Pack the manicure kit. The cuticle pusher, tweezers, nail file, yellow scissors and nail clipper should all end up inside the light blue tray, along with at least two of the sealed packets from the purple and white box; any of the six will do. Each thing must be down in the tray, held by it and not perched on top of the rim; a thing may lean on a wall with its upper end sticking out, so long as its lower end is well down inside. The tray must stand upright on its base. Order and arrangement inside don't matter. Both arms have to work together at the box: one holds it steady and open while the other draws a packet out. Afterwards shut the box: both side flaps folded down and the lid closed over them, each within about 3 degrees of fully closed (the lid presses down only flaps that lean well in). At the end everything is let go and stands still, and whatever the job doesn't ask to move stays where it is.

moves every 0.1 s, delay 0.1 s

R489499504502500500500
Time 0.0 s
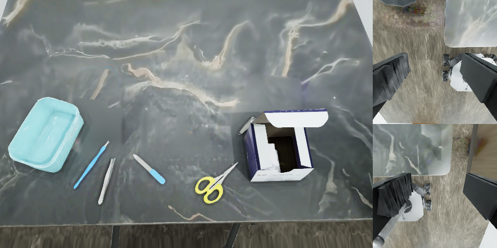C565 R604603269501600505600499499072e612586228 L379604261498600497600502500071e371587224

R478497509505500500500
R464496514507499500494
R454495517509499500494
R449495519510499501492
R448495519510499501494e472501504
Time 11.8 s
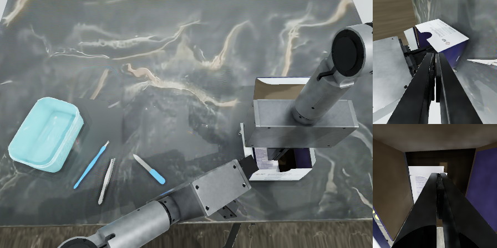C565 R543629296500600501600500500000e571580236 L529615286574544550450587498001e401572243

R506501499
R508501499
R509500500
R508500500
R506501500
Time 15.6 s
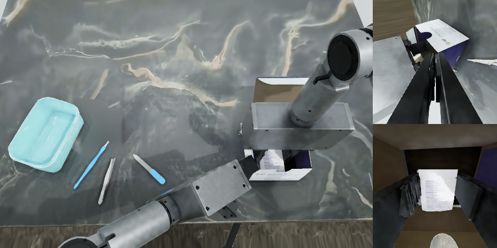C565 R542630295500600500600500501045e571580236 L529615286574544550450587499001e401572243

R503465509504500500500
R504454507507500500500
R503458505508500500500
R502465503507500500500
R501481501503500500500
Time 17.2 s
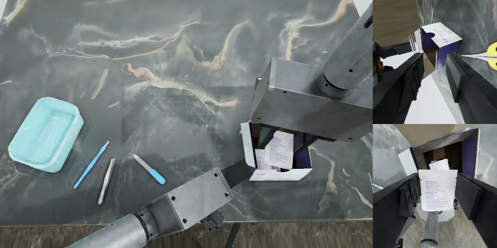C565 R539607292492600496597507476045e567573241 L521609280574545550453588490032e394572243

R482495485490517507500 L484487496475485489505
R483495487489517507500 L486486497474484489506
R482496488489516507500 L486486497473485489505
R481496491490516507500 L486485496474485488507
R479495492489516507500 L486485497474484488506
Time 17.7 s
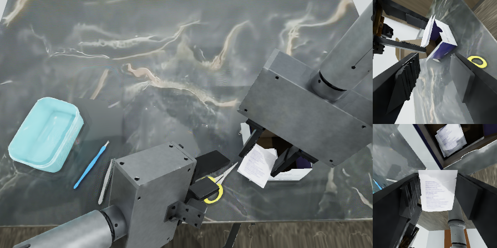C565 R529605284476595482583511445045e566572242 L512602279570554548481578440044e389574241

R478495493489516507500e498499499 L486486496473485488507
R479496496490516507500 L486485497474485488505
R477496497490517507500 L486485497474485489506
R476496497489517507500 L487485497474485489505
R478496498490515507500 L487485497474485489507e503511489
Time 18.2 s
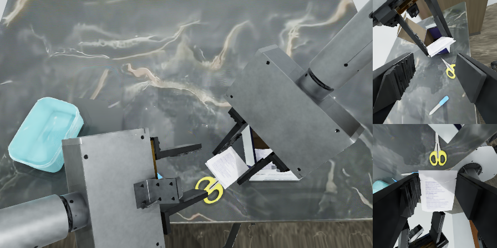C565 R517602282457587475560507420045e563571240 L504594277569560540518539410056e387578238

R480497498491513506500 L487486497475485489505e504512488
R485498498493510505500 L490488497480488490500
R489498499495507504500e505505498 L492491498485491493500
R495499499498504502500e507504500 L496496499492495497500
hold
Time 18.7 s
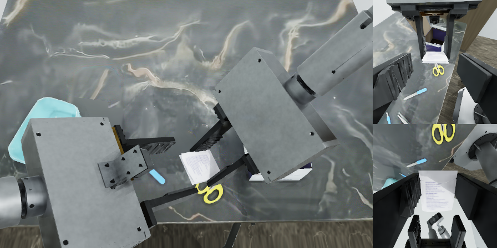C565 R508601280444579474543500410045e561572238 L498588276571562533542501409062e388582234

hold
hold
hold
L506509503
L513517506500501500500
L515519506500501500495
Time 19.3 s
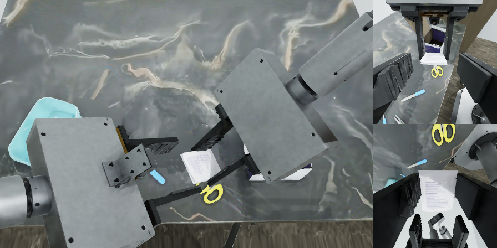C565 R509601281444579474542501409045e562573238 L500590276572561532541500409062e389582233

L515515506500501500495
L509509503500500500478
L502503500500500500479
L500500500500500500492
L500500500500500500494
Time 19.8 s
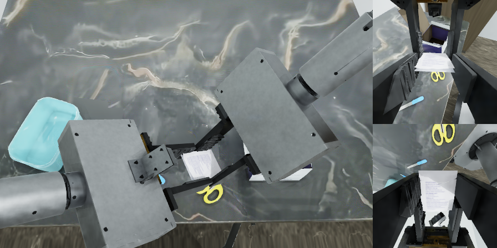C565 R509601281444579474542501409045e562573238 L505596279572562532541500409044e392583232

L500500500500500500494
L500500500500500500494
L500500500500500500504
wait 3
R500500501500500500516
R500500500500500500516
R500500500500500500505
hold
hold
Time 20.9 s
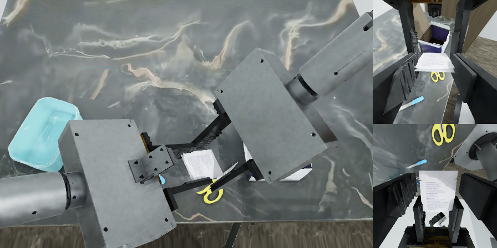C565 R509601281444579474542500409060e562573238 L505596279572562532541500409044e391583233

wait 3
L490492496
L481483492
L474482494500501501500
L470484496500502502500
R507500502505496496500e510501506 L465495507499505504500
R514501505510491493500e513500508 L461505517499507506500
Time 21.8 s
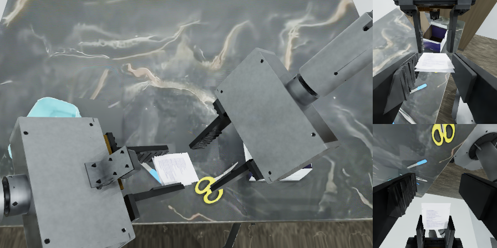C565 R509601280445580475544501410060e562573238 L494589275572563529537500407044e384581234

R524502508516487489500 L453511525499508508500e470485509
R529501510520484486500 L449512527498510509500e471483509
R530501511522482485500 L448512529498510509500
R530502511522482485500 L448511529498510509500
R531502511522482486495 L448511528498510509500
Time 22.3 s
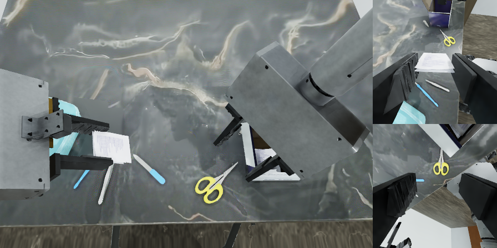C565 R520602284466594489566515426060e568574241 L471595286566574516521502402044e369573239

R531502511522482486495 L448511528499510509500
R531501511522483485500 L448512528499509509500
R531501511522483485500 L450511527498509508500
R531501511522482485500 L461508522498508506500
R532502510522482485500 L471505517499505505500
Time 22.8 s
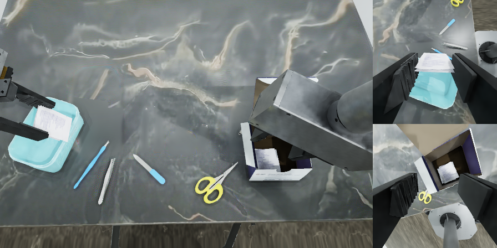C565 R538602291491596527592518465056e582580239 L441602301553585500500500400044e363561245

R531502510522483485495e535518481 L486502508500502503500
R530502509521483485495e538518477 L497500502e504502501
R524502506516487489500 Le504504500
R520502505512490492500
R510501502506495495500
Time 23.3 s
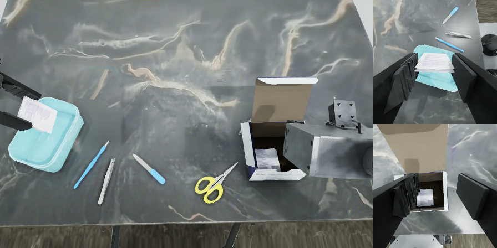C565 R552602297499581559600503498052e600587232 L435603304550587498497500400044e363559247

R504502499
hold
hold
hold
R501501500500500500492 L499512497
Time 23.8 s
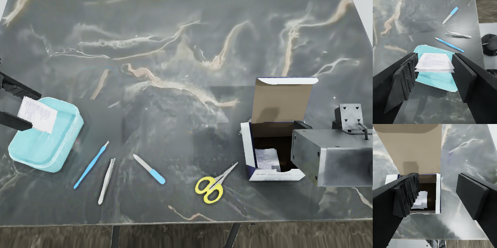C565 R554602297500579561600499501052e604588230 L435603304550587498497500400044e363559247

R503502500500500500492 L498523494500501500500
R503510500500500500491 L498533495
R503518500500500500492 L499538498
R503520499 L499531498
R501520499 L500521498
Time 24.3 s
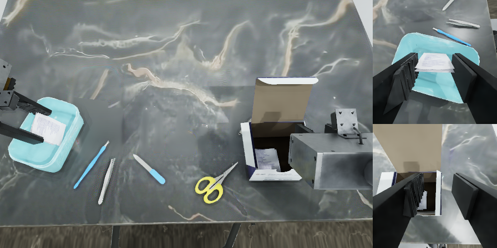C565 R554607297500579562600500501039e606589228 L435616302550586498496500400044e363564243

R496512499 L500510499499500500514
R492503499 L500503499499500500511
R487498500
R485497501
R484500501
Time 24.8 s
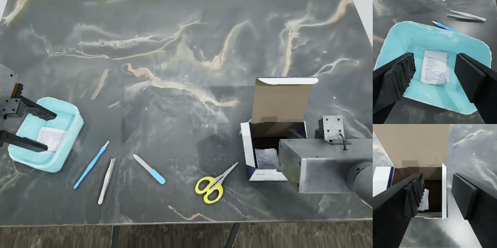C565 R552611297500579561600499501039e605590226 L435621302550587498496500400055e364566242

R484503500
R487506500
R490507500
R495496500
R497484500
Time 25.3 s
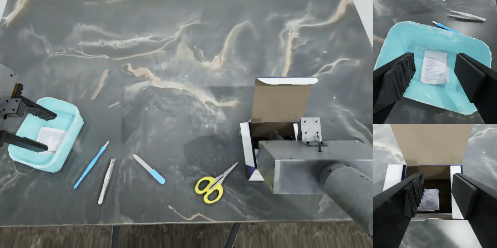C565 R545612297501579561600499501039e599590227 L435621302550587498496499400055e364566242

R497479501
R497479500
R499488500e492499502
R499497501e496502497
hold
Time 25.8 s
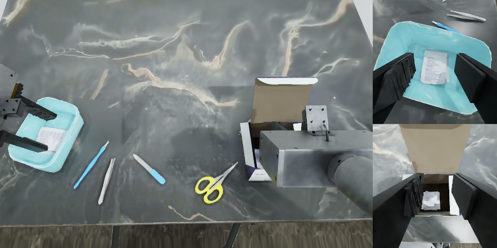C565 R543604297500579562600499501039e595588231 L435621302550587498496499400055e364566243

hold
hold
R486499500 L500489501
R472498500 L500478500
R465499500 L505470498499492502500
R466502501 L507466497498483505500
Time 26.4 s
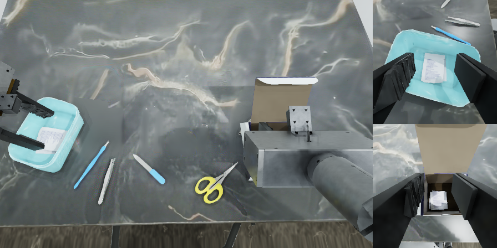C565 R538604297500579561600499500039e590588231 L435617302550587497496499400055e364564243

R480518500e483508485 L513474493497479507493
R492532500e497515475 L517483490497477508493
R500538497 L522493486496476509493
R501533498 L526498484496475509494
R506509499 L526503484496476508494
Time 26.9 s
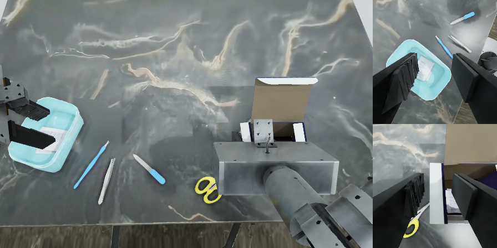C565 R528616297499579562600500501039e584591225 L443606297534593509542493410045e369563246

R510486499 L524506485496476508495e538509504
R512479501 L519515488496476508494e538510501
R514482500e503500500 L516522491496476508495
R515489500e505502496 L509529493496477508494
R515496500 L508532495496480507500
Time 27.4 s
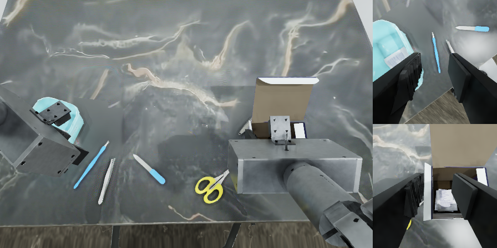C565 R534611297500579562600499501039e586592225 L452612291515598513577496436037e385566248

R515501500 L504529497498489504500
R516504500 L502525498
R513506500 L499519499
R510507500 L499513499
R506496500500500500504 L500510500
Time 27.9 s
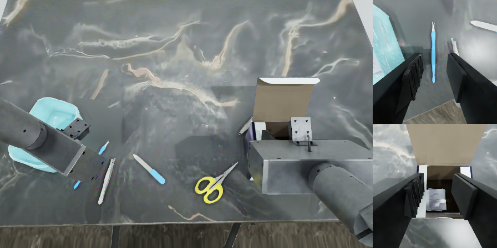C565 R542612297500579561600499501039e592593223 L454625290507599512587500451033e391570245

R503485500 L500510500
R501473501500500501509 L500510500
R501467501500500501508 L500510499
R500471502501500500506 L500506499
R500478501
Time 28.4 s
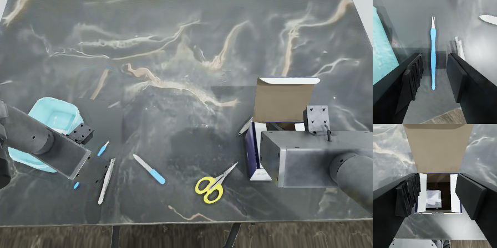C565 R543602297500579561600500501051e590590227 L454630290507599512587500451033e391572244

R500488500
R499496501e495500499
Re496502497
hold
hold
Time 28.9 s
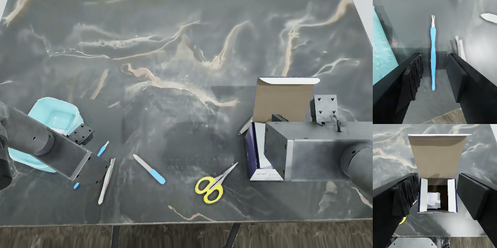C565 R544597297500579561600499501053e588588231 L454631290507599512587500451033e391572244

hold
R501488508 L499502500
R502477517 L499503500
R501471532 L500504500
R501470544 L500504500
R501481546 L500503500
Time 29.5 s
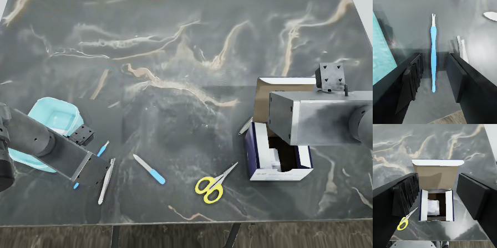C565 R544589307500579561600499501053e585583237 L454632290507599512587500451033e390572244

R500492545e487486512 L500502500
R501512533e490499499 L500502500
R499526523
R501533515 L500501500500500500467
R501531511 L500501500500500500467
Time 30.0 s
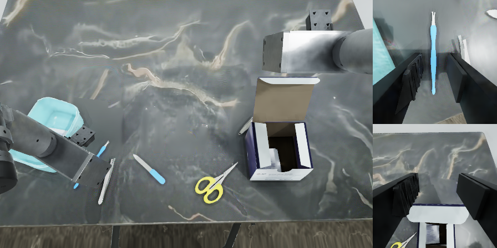C565 R544591326500578562600500501053e582578241 L454633290507599512587500451021e391573243

R500518505 L500500500500500500491
R500505500e495503496 L500500500500500500495
Re495502497 L500500500500500500495
L500500500500500500495
hold
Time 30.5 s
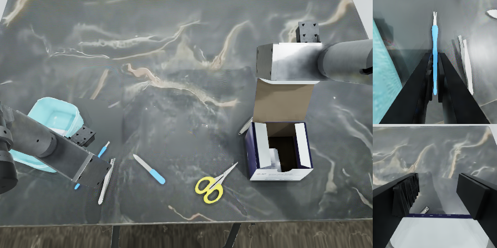C565 R544598328500579562600499501053e582581239 L454633290507599512587500451005e391572244

hold
R500499491 L500487500
R500498483 L500474500
R500495481 L497462504500503499495
R500492481 L492455507500505500495
R500492478 L481463513501506500495
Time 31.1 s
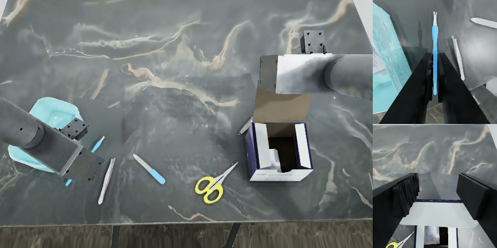C565 R544596322500579562600499501053e582582237 L453624289507599511586499449005e391570246

R499493475e493508488 L474475517501507499495
R499496473e493510485 L465489521500506500495
R499500472 L461497523500506500495
R500505473 L469503517500504500495
R500508474 L480507511
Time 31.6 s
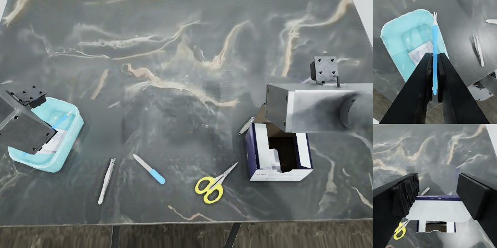C565 R544594308500579562600499501053e581587231 L437613300509599511579500438005e380563249

R500516482 L491520505
R500523488 L497531501
R500527489 L499531499
R501528488 L499526499e503514491
R501526489 L499514499500501500514e503509494
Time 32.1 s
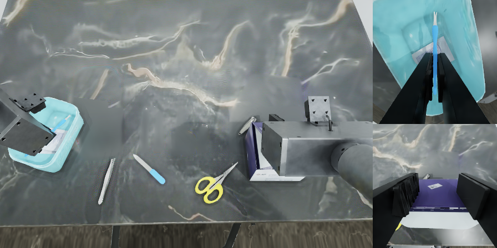C565 R544602300500579562600500501053e584592222 L434623302509599511578500438005e377566247

R500524489 L500504498499501500513
R500518492 L500500500500500500505
R501513494
R501508497
R500506499
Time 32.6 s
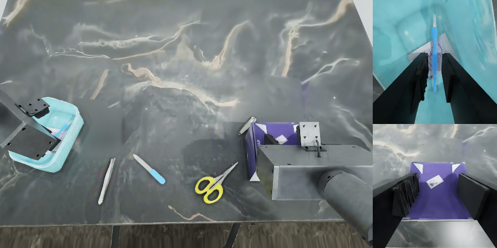C565 R544613295500579562600500501053e588596214 L433627301509599510578500437018e378568245

R500505500
R500504500
R501503500
R500502500
hold
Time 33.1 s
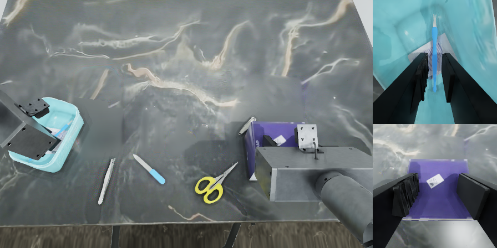C565 R544614296500578562600500501053e588597212 L433627301509599510578500437018e378568245

hold
hold
hold
R500488500499499500500 L500488500
R500474501 L500475500
R492478510496490498505 L502469500
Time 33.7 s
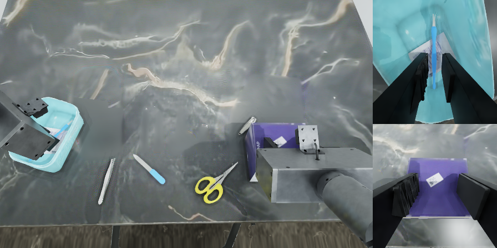C565 R544612295500580560600499501053e588596215 L433624301508599510578500437018e378568246

R485487518493480496505 L503469500500499500500
R481492525491475495507 L513480494500494500500
R477494527490471494506 L522491488500490499500
R478498527489471494507 L535498478500484499510
R481501525489474493505 L544500472500480500510
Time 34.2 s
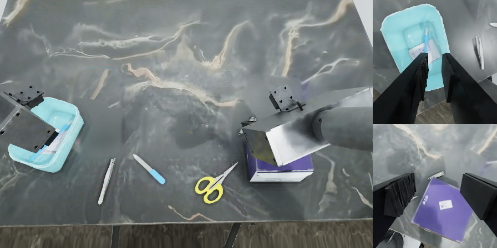C565 R534608304485589543589493544065e584586232 L440614297508599511585499448021e383565248

R489518518489481493500 L546501472500481500508
R495535513490488492500 L543501474500482500506
R499538506491493493500e485493504 L534511479500485500506e534512488
R500531504493496495500e484495501 L526520483500488500500e526514485
R499522501495498496500 L514526489500493500500
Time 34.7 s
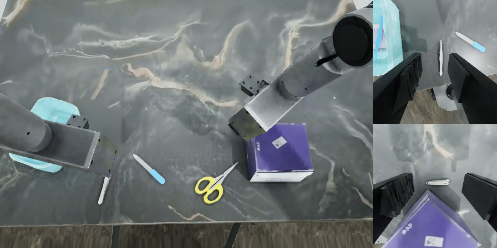C565 R531621312488597522573493568069e579576243 L461616285503599514598499479036e400570245

R499513500497499497500 L505526496
R499509500 L499520499
R500510499498500499500 L499514500
R500510499 L500511500
R500510499499500498500 L500510499
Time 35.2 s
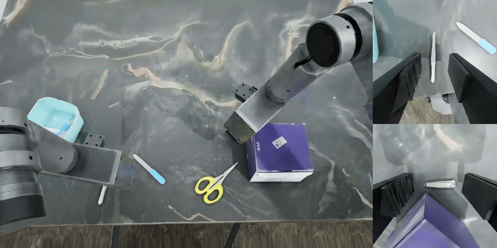C565 R531628312492598518573494569069e576575243 L463626283503599514599499483037e403575241

R500505500e492501496 L499509500
Re492501496 L499510500
L500506499
hold
hold
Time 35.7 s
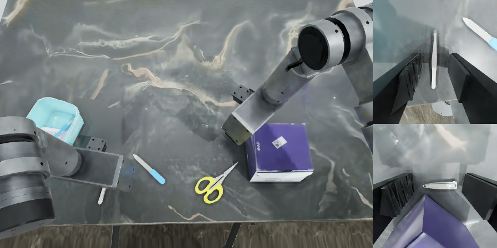C565 R531630312494598517572493569069e574575243 L463630283503599514599499483037e402576240

hold
R499501500 L499502500500500500494
R498503499 L499504500500500500494
R499503499 L500505500
R500503500 L500504500
R500503500 L500503500
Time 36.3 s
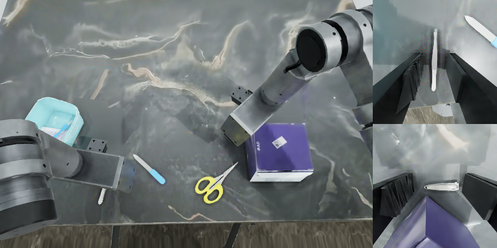C565 R530631312493598517572493569069e573575242 L463632283503599514599499483032e402577239

R499502500 L500502500
R500501500500500500460 L500501500499500500467
R500501500500501500460e495501497 L500501500500500500467
R499499500500500501460e495501497 L500500500500500500492
R499500499500500501460 L500500500500500500494
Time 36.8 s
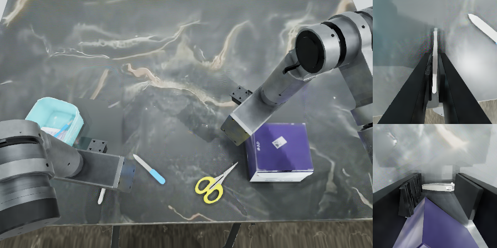C565 R530631312493598518572493569045e573575242 L463633284503599513599500483006e402577239

R500500500500500500460 L500500500500500500494
R500501500500500500460 L500500500500500500494
hold
hold
hold
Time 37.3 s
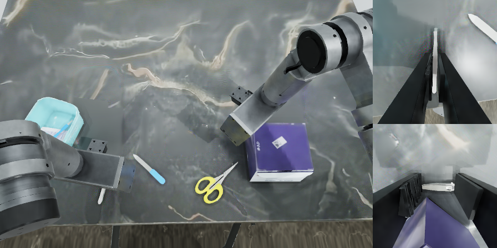C565 R530631312492598517573493568045e572576241 L463633284503599513599500483006e402577239

hold
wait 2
R495490503501500501490 L499486500
R489481505502500502490 L499471500
R479483497504500505490 L494459507
R472487488505499507490 L487453512500499500494
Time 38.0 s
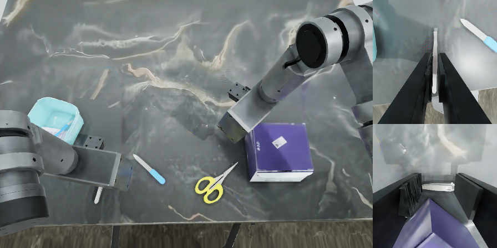C565 R527627313490598520572493569045e571575241 L462625283502599513599500483006e401575241

R464493476502496507490 L475466520
R458497468500493506490 L467481525501498499494
R464500470499492503490 L456492530
R472503475497491501490 L451498533500498500494
R484510486498494500490 L458501528
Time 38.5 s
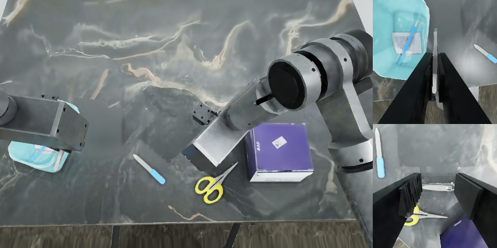C565 R509625299479596519565499576045e566579234 L445613295503599514599499485006e393569247

R493517495 L468502521
R498513498 L483516512
R500508499 L493529504
R500503500500500500518 L497531500
R500502500500500500518 L499528499
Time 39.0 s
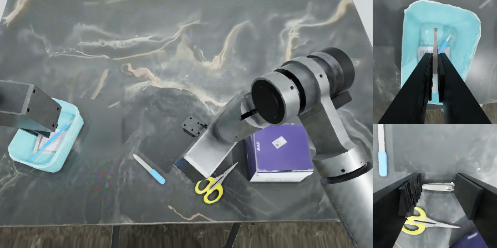C565 R506630297478596517563500578048e565580232 L434620303503599514599499487006e385569246

R500501500500500500511 L499516499500499501514e503508494
L499505499500499501513e504505497
hold
hold
hold
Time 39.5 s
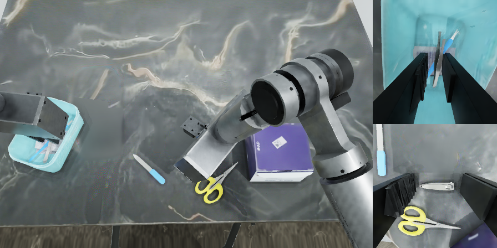C565 R506630297479596517563500578063e565581232 L434626303502599514599500488019e385572244

hold
hold
hold
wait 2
R500488500 L500487500
R501475500 L500474500
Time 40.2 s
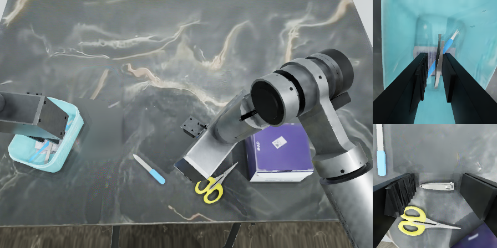C565 R506630297479596517563500578063e565580232 L433625303501599513599500488019e386571244

R508461501502506501500 L505470500500499499500
R515453501503511502500 L509472498500497499500
R524453500504514502500 L523483494500490500500
R531455499505517502500 L535493491500485500500
R542470497505518503494 L546498486500482500509
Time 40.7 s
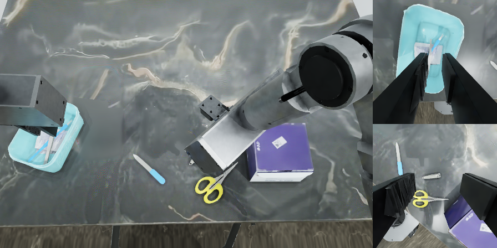C565 R514608296480595524575499566063e566580234 L440614301500599513600500499019e392568247

R550484496505518503494 L553499483501478500509
R555495495504517502495 L557500482500478500508
R556500495504516502500 L558500482500478500506
R557502495503517502500 L556500483500478500507
R557501495503517502500 L555502482500478500506
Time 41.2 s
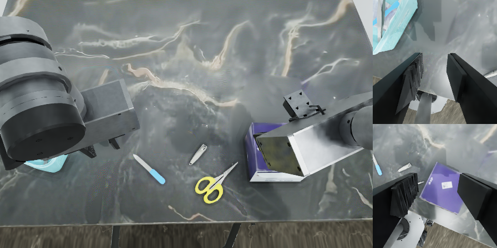C565 R540602294486592538592499539056e577587229 L467614293494599512591500540034e417565245

R556501495504516501495 L543510486500482500500
R554501494504515501500 L531517490500487500500
R543501495503512501500 L515522494500493500500e509495497
R532501496502509501500 L505524498e498500501
R516501498501505501500 L499518501
